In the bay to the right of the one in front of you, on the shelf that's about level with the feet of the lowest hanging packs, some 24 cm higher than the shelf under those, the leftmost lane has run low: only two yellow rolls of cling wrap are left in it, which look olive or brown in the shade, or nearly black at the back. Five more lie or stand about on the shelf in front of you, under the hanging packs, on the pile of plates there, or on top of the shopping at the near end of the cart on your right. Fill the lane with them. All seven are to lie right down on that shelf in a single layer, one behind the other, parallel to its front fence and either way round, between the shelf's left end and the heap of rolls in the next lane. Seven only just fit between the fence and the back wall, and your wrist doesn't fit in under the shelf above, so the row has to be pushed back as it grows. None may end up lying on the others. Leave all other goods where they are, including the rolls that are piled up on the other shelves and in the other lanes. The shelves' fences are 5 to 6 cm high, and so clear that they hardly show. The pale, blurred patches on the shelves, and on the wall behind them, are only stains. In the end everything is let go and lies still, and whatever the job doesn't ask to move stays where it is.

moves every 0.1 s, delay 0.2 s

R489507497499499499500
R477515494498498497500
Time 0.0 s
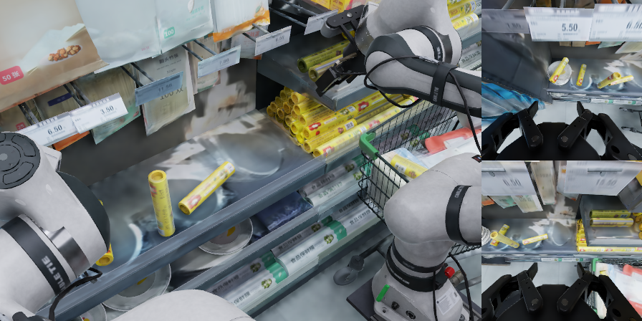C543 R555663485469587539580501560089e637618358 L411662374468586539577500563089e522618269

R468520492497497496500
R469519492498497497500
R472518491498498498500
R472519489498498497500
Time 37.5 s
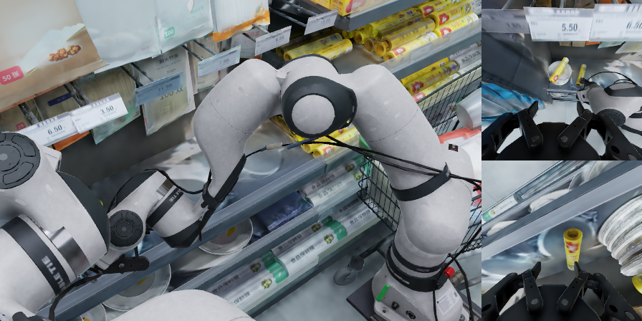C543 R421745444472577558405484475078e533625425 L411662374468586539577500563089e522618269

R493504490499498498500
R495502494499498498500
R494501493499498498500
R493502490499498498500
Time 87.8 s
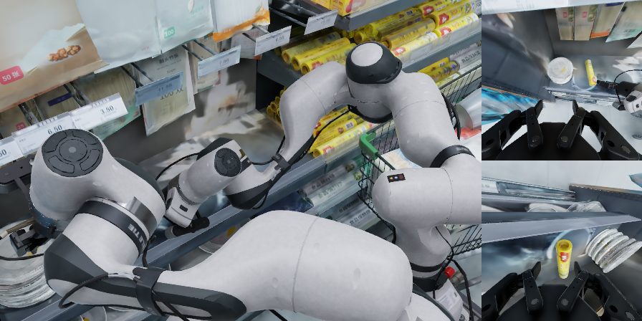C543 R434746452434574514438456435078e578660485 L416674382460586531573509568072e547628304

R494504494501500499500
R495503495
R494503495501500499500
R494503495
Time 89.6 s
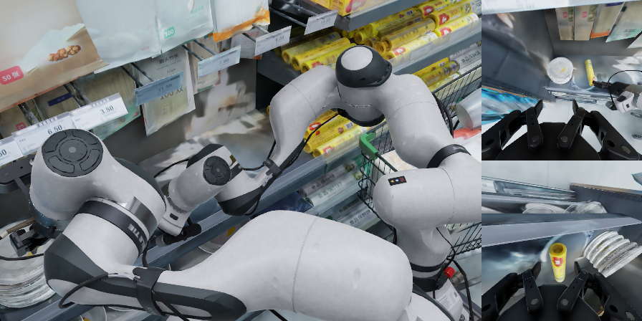C543 R432746449438577515435460435071e576657483 L416674382460586531573509568072e547628304

R531475511498497494500
R516493508498494499500
R500504505500492503500
R483514497501497505500
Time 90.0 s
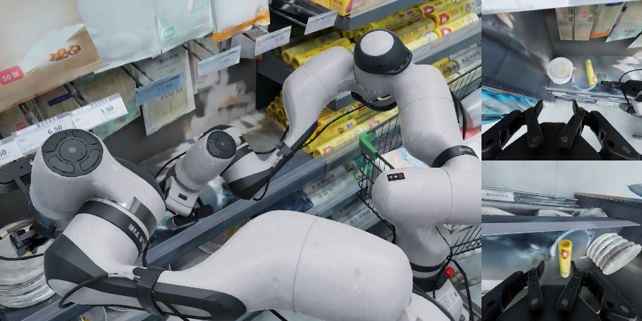C543 R441738453442581511436463433064e581652484 L416674382460586531573509568072e547628304

R478515495501501504500
R479511494502502503500
R488505498
R492504500501502502500
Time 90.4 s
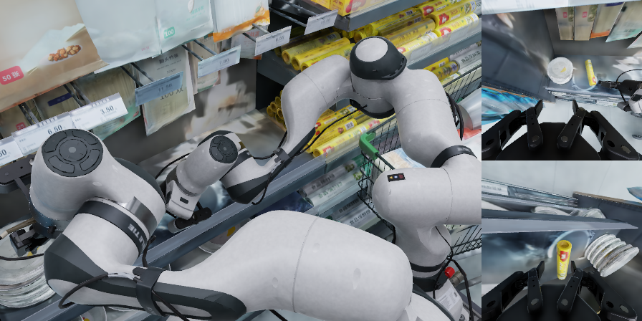C543 R434744451438578511440461431064e580657484 L416674382460586531573509568072e547628304

R493504499501503502500
R491506497
R491505497
R492503499500502501500
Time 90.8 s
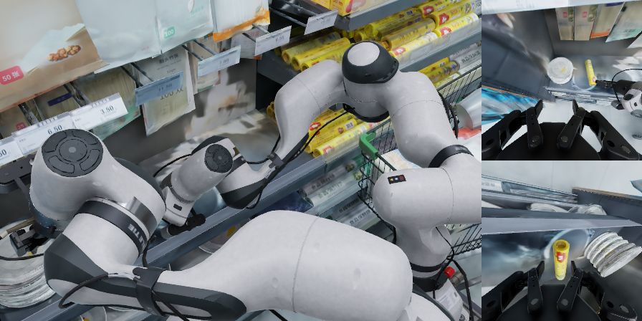C543 R432746450437576513438461432064e576659484 L416674382460586531573509568072e547628304

R494503499
R493504497501502501500
R493503499e494509499
R496501499e497507500
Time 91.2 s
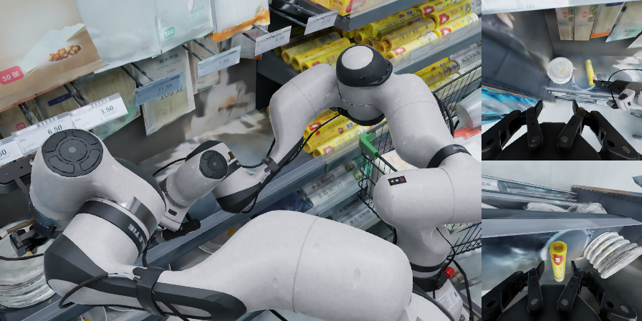C543 R429747449437576514437460433064e573661483 L416674382460586531573509568072e547628304

hold
R500499502
hold
hold
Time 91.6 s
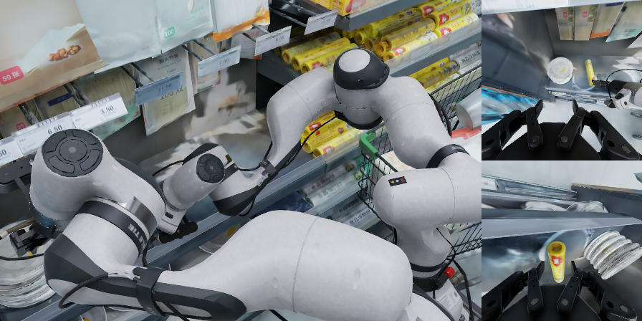C543 R428748449436576515437460433064e572663483 L416674382460586531573509568072e547628304

hold
R494509501
R489519503
R484526503
R484525502499501501500
R487517503
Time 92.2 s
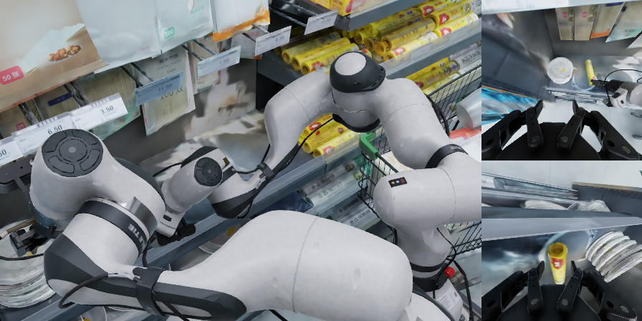C543 R425754450437576515437461433064e569667482 L416674382460586531573509568072e547628304

R490514503
R494507502500500500460
R498503500500499500460e495497498
R501503500500500500460e497496499
